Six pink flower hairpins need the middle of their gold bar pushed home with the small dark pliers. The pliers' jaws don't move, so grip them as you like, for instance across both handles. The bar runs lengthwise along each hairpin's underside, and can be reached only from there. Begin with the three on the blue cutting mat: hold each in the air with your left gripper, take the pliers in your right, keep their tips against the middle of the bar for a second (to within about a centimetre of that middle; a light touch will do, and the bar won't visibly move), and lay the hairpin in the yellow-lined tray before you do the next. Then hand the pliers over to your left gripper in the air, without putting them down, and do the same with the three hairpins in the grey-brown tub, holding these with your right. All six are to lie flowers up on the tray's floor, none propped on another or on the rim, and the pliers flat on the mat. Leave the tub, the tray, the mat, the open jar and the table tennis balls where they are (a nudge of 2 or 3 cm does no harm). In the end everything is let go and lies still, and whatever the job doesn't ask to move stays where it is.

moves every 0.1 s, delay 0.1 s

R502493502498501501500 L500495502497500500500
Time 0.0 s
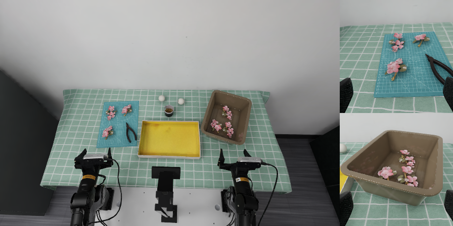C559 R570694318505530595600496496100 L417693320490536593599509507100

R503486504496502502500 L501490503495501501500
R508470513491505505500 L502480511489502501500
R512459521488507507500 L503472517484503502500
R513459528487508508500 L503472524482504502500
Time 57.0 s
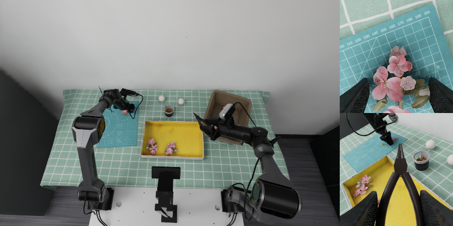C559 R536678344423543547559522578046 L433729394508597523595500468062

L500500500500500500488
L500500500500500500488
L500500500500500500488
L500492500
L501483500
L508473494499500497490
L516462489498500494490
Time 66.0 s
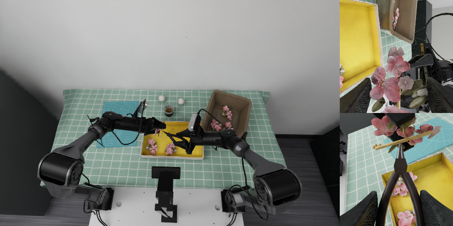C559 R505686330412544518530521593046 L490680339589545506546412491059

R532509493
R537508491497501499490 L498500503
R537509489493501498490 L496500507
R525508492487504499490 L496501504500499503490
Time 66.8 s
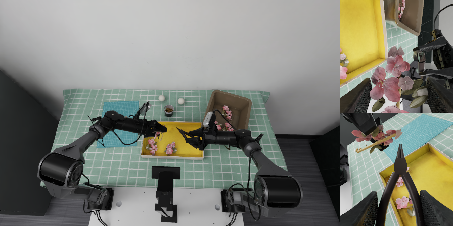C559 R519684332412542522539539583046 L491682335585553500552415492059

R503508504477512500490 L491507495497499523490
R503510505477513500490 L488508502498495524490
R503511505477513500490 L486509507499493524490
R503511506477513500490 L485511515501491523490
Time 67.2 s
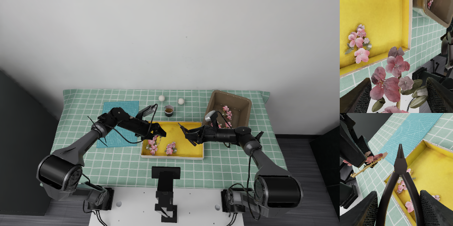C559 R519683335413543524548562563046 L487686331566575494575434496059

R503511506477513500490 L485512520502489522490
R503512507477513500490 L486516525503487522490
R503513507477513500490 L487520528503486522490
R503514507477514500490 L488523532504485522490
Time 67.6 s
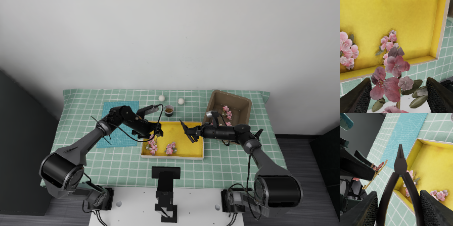C559 R518681337414544527551575542046 L483690335547588500588453501059

R503513507477514500490 L489524535505485521490
R503513507477514501490 L492526538506485520490
R503513507477514501490 L493527540508486519490
R503513507478514501490 L496529540509487518490
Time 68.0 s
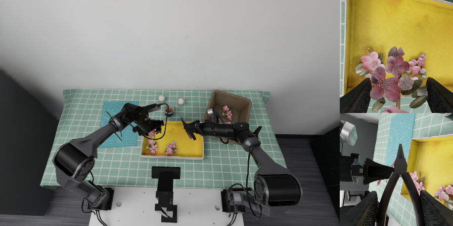C559 R518681340416545529551585515046 L479700344522597507596477513059

R503513507479513501490 L498529540511488517490
R504514505484510499490 L501520531509491512490
R504514505485510499490 L502523527509493509490
R504514506484511499490 L503528525509494507490
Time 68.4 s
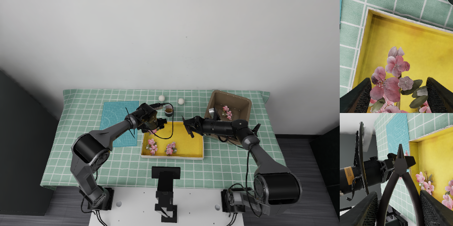C559 R518680343417546531546588492046 L477710353501599515597496523059

R504514505486509499490 L504525521508495505490
R504514505485510499490 L504526515506497502490
R504514505485510500490 L504525510505498500490
R504514505486509499490 L503524507504499499490
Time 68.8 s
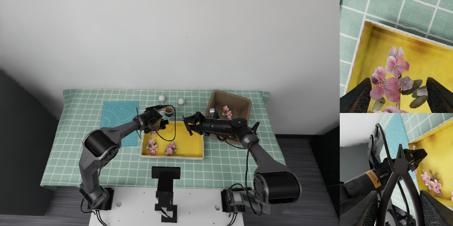C559 R517679345418547533539588471046 L477720357493598521596501527059

R504514506484510500490 L502522504503499499490
R503513507482512501490 L502518503503499498490
R504514505486510499490 L503512503503500498490
R504513506486510500490 L503508503503500498490
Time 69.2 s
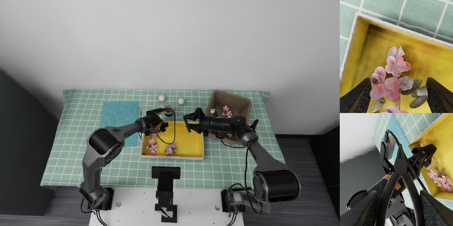C559 R517679347419548535531584456046 L476726357492597521596502527059

R504513507484512500490 L503506503
R504512508481514502490 L503503504
R504512508481514502490 L503502504
R504513506485511500490 L504501504
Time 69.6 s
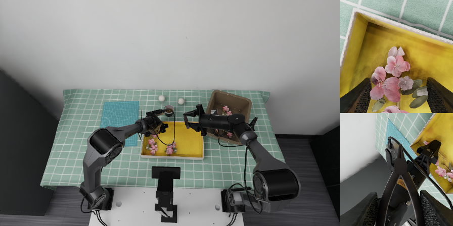C559 R516677349421549537519577439046 L476728357493597522596501527059

R504513506486511500490 L504501504
R504513507485512501490 L503501504
R505514505488509499490 L503501503
R505515504491507498490 L502501502501500499514
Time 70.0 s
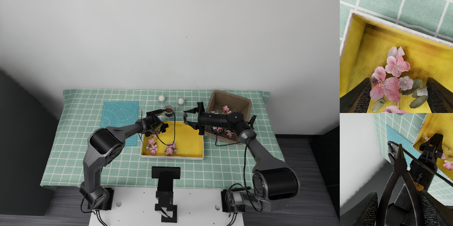C559 R516677351422549538506567426046 L477728357494597523596500527059

R505515503493505498490 L501501501500500500513
R505515502495504497490 L500500500500500500508
R506515502496503496490
R506514502498502496490
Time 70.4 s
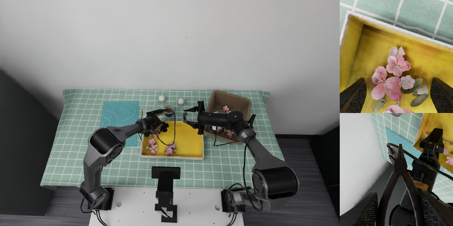C559 R516677352422550539501563422046 L477728358494597524596499527070

R506515501499501495490
R506515501499501495490
R506515501499501495490
R505513500499501496490
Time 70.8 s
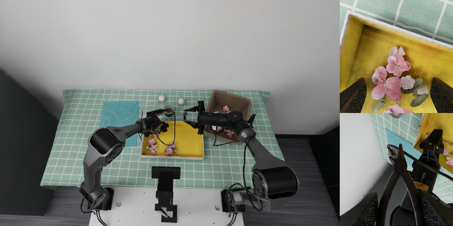C559 R516677353423551539501562422046 L477728358494597524596499527070

R503510499
R502507498
R500504498
R500501499
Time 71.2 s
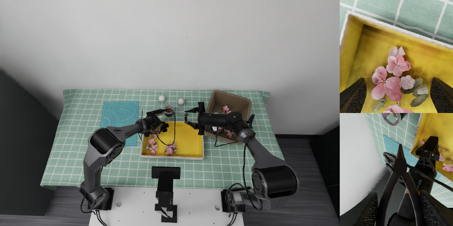C559 R517680353425553539502561421046 L477728358494597524596499527070

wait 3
L500498500
L499496499
L499488499
L499481498
L500469497500497497500
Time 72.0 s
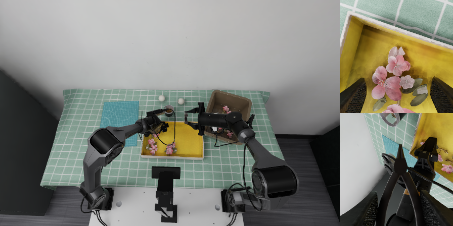C559 R517680352425553539502561421046 L477727358494597524596499527070

L503461497501495494500
L507459496503490489500
L509461495503486485500
L509464494503483483500
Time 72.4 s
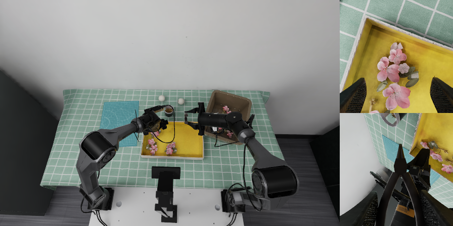C559 R517680352425553539502561421046 L478717356498597525594493532070

L508467492503481481500
L508468491503481480500
L509467493503481480500
L508467493502481479500
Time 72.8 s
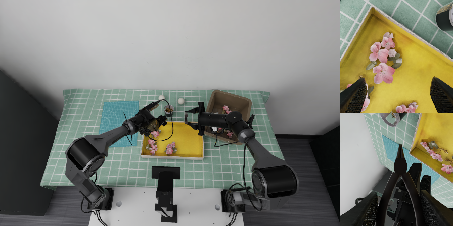C559 R517680352425553539502561421046 L481706353511595529584475549070

L508467493502482479500
L507467492502482478500
L506466492502482478500
L506466492501482478500
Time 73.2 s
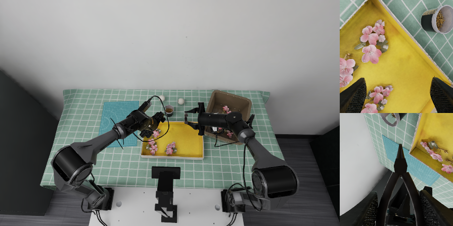C559 R517680352425553539502561421046 L483696350524591534565458563070

L505466492500483478500
L504466492500483478500
L503466491500484477500
R493501501 L502466491500484477500
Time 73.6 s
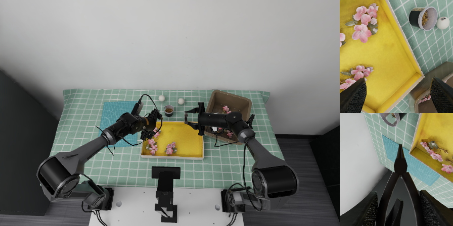C559 R517680352425553539502561421046 L484686347537584540541447574070

R486502502 L502466491499484477500
R473504504 L501468491499486479500
R465506506 L500471492499487480500
R467505507499502502490 L499477494499490484500
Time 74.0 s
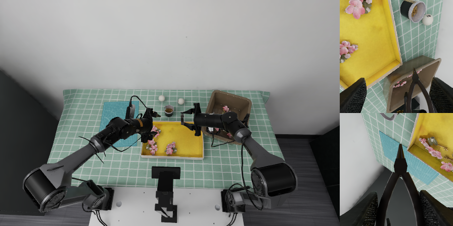C559 R511681352424554537505562421046 L484677343548575546516442580070

R470505506499502502490 L500483497500493488500
R474505504 L500487499500495492500
R476504503 L500490500500496493500
R481504503 L500491500500497494500
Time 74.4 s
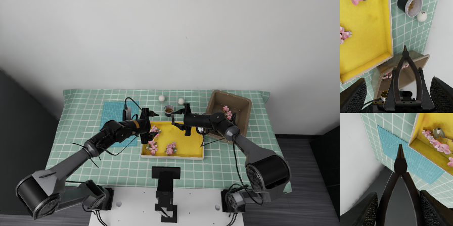C559 R501683353424553537504561421046 L484673342552571548504442581070

R484503503 L500491500501498495500
R488502503 L500492501501498496500
R490501503 L500493502501498497500
R491501503 L500493502501498497500
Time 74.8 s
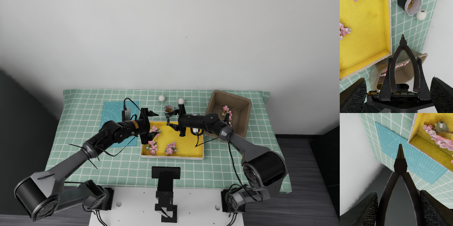C559 R496685353424553537504561421046 L484672341553569548501442582070

R491501502 L500493502501499497500
R491502502 L499494502
R492501502 L500495502
R495501503 L501496501
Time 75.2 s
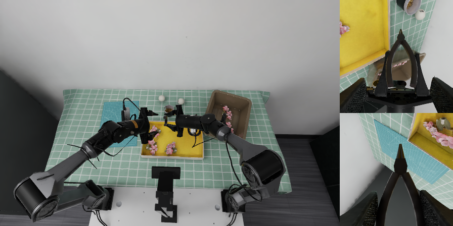C559 R493685353424553538504561421046 L484671342554568549499442582070

R498500503
R499500503
R499499503
R499499502
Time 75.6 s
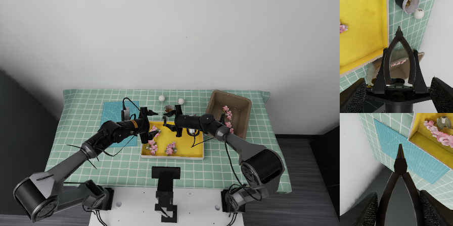C559 R492686353424553538504561421046 L484670342554568549499442581070

R499499502
hold
hold
hold
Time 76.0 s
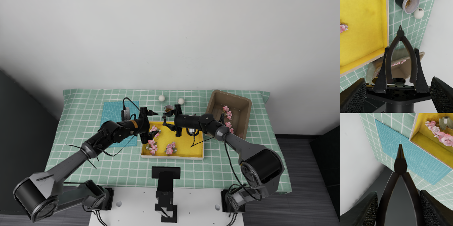C559 R492685353425553539503562421046 L484670342554568549499442581070

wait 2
L502503504501500500500
L505506507502501500500
L509512512
L511518514501502501500
L510521514
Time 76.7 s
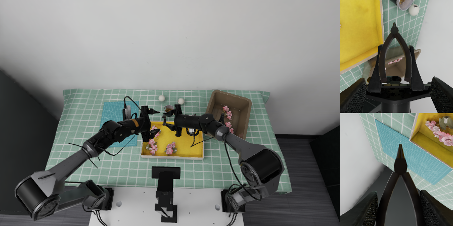C559 R492685353425553539503561421046 L486670344556565551499439579070

L506517509
L505515507
L505515506
L505516506
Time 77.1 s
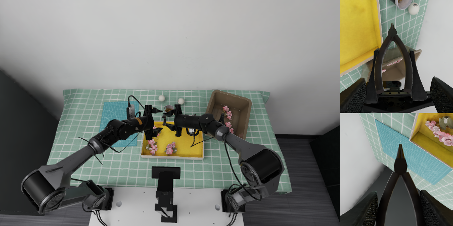C559 R492685353425553539503561421046 L488673347557565551500438579070

L505514506
L505514506
L504511504
L505511504
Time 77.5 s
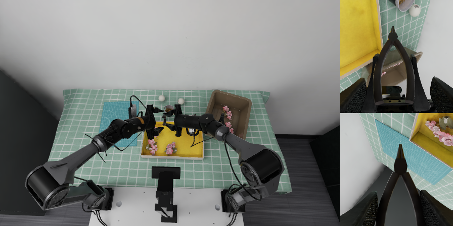C559 R492685353425553539503561421046 L490676349556565551499439579070

L505510504
L505510503
L504508501
L503507500
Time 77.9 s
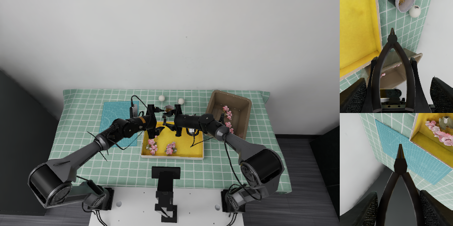C559 R492685353425553539503561421046 L490677350556565551499439579070

L503506499
L503506499
L503507499
L502505500499501501460
L501503500500501501460
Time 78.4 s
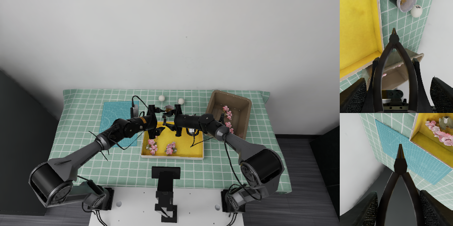C559 R492685353425553539503561421046 L491678350556566551500439579063

L500502500500500501475
L500500501500500500482
L500500501500500500482
L500500500500500500482
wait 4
R500501499500500499525
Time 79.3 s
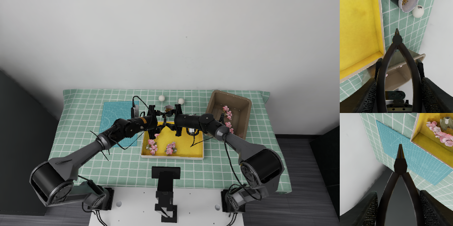C559 R492685354425553539502562421046 L491679350556566550501440580049

R500501499500500499525
R500501499499500499517
hold
hold
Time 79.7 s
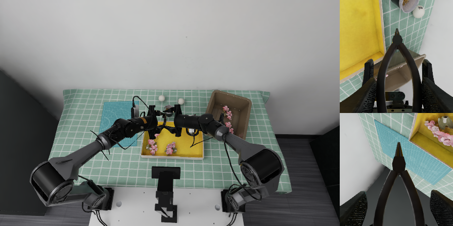C559 R492686353425554538503561421069 L491679350556567550501440580049

hold
hold
R505496499
R509493497
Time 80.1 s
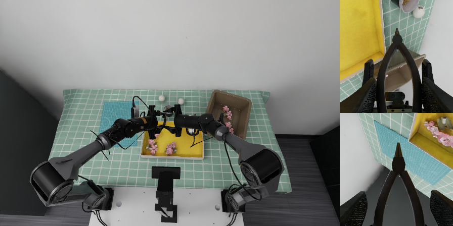C559 R492686353425554538503561421069 L491679350556567550501440580049

R517488493
R523484489
R523486488 L497500500502502502490
R519489489 L495501499503504503490
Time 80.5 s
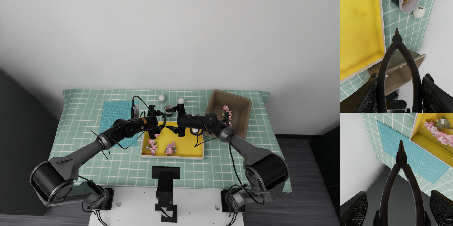C559 R496682351425554539503561421069 L491679350556567550501440580049

R514495494501499499509 L488502498506508507490
R511499499503498497509 L483504496508512510490
R513502507508495493505 L479505493510515513490
R515503512513492490500 L478506491511517514490
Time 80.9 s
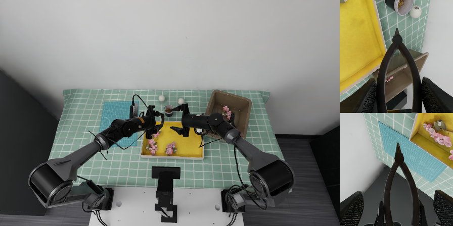C559 R501680351426555539506563423077 L487680350555567550516433572049

R518502518516489487500 L479506489511518514490
R519505521517488485500 L480505489511518513490
R521507521516488484500 L482504488511518513490
R523508521516488484500 L484504488512519512490
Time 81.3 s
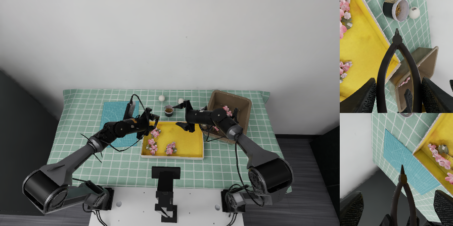C559 R506680356429558540523573435077 L481681348555568549537428559049

R525509521515488483500 L485503488512519512490
R526510521515487482500 L486503488512519511490
R528511521514487482500 L487502488513519510490
R530513521513487482500 L488501488514519510490
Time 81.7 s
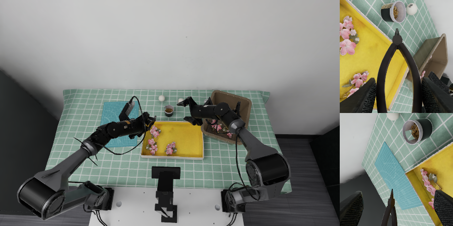C559 R514682363435564542544576453077 L476681346556568547557427538049

R532514521512487481500 L490500488514519510490
R533515521512487481500 L491500488515518509490
R535516520511486480500 L492499488515518509490
R537517519510486480500 L493499488515518508490
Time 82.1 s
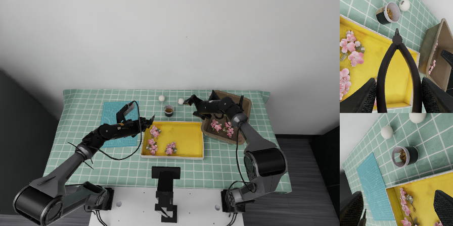C559 R525686371444571542567569473077 L472681343558566548571430509049

R539518518508486480500 L494497489516517508490
R540518517507486480500 L494497489516517508490
R529514511505490486500 L497497491511512505490
R529514510504490487500 L498497491511511504490
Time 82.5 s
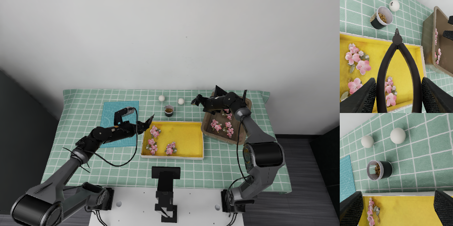C559 R536691376453578541582556487077 L469680342560563549577437486049

R533516511503489486500 L497497492512511504490
R529514510503490487500 L498497492510510504490
R532516509502490486500 L499496492511510504490
R535517509502489485500 L499496492513511504490
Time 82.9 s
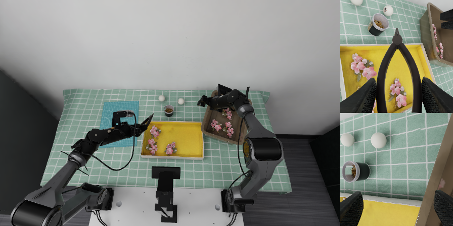C559 R545695379460583539590544499077 L467679341561559552578445470049

R532515508501490487500 L499497492512510504490
R535517507500490487500 L499496492512510504490
R538518506500489486500 L499494492513510504490
R535517505500489487500 L500495492512509503490
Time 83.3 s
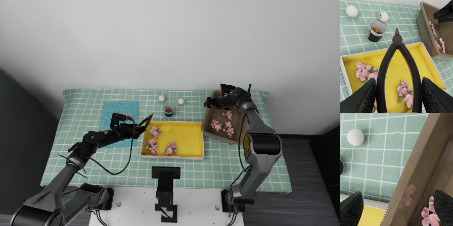C559 R555700382468588536595531509077 L466678340563556554578456455049

R537517504499489487500 L500495493512509504490
R540518504498488487500 L500494493513509504490
R538517503498489488500 L500494493513508504490
R535516501498490489500 L501494493512508503490
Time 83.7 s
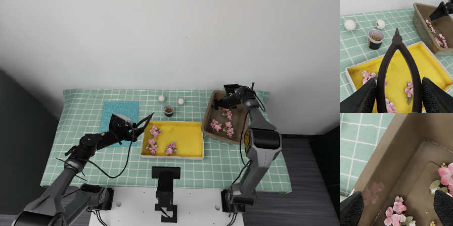C559 R566705384477592531596517521077 L465677340564551557576469442049

R531515500498491490500 L501495494511507502490
R527512500498493492500 L501495494509506502490
R523510500498494493500 L502495494508505501490
R519509499498495494500 L502496494506504500490
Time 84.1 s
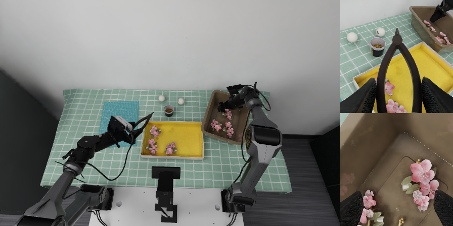C559 R576709384484595528595508530077 L464675339565548559573482435049

R513506499498496496500 L503497494504503499490
R512505499498497497500 L503497494504504500490
R511505499499497497500 L502496495506504500490
R512505498499498497500 L502495495507504501490
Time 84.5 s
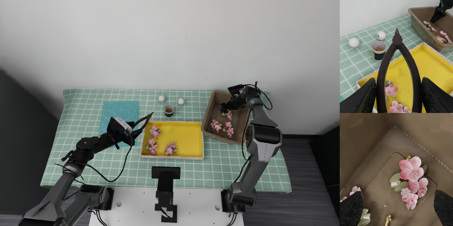C559 R579711384487596526594504534077 L463675339565546561572488432049

R512506498499498497500 L502495494508505501490
R511506499499498498500 L502495495507504500490
R509504499 L502496494506504500490
R507503499 L502495495506504500490
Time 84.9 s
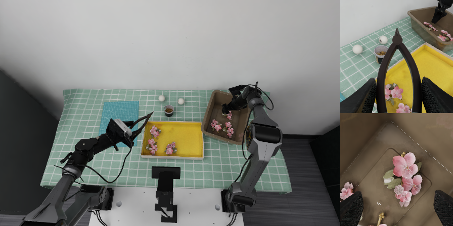C559 R582712384488596525593502536077 L462674339565543563570497429049

R505502499 L503496495504503499490
R504501499 L504497495502503498490
R503502500 L504498495500502497490
R503502500 L504498495500502497490
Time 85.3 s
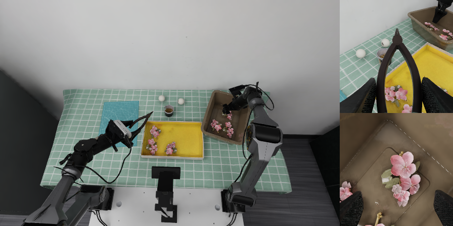C559 R582712384488596525593502537077 L462673339565541564569503428049

R503501499 L504498495500502497490
R502501499 L504498495499502497490
L503499496499502497490
L502499497
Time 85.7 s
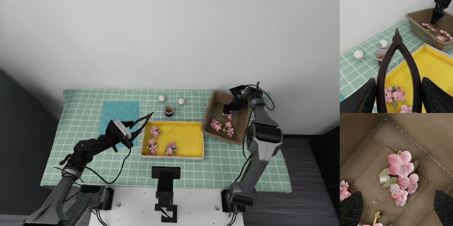C559 R583712384488596524593502537077 L463673338567540563568501427049

hold
hold
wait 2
R500507502
R500514504
